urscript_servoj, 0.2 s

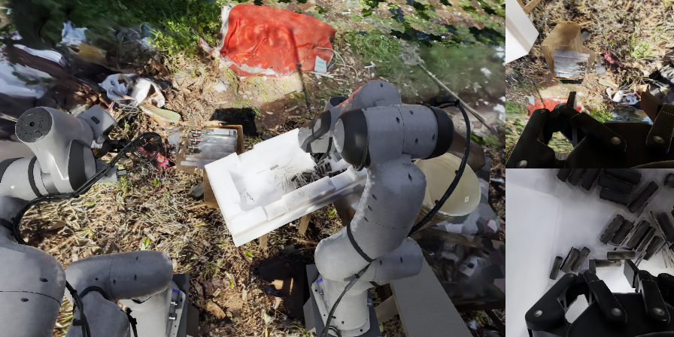R joints -3 15 0 -141 3 158 -41, 494 -328 12, 4 2 -100, -57 82 -1, 46. L joints 2 -62 8 -161 3 127 7, 350 353 350, 45 -2 -89, 4 100 0, 89. Camera -197 -28 1084, 53 -1 -85, -7 -100 -2
servoj([-0.0451, 0.2680, -0.0015, -2.4532, 0.0558, 2.7654, -0.7239]) # right
rq_move(123) # right
servoj([0.0402, -1.0765, 0.1348, -2.8156, 0.0545, 2.2087, 0.1230]) # left
rq_move(0) # left

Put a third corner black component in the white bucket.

servoj([-0.0449, 0.2778, -0.0004, -2.4425, 0.0569, 2.7705, -0.7243]) # right
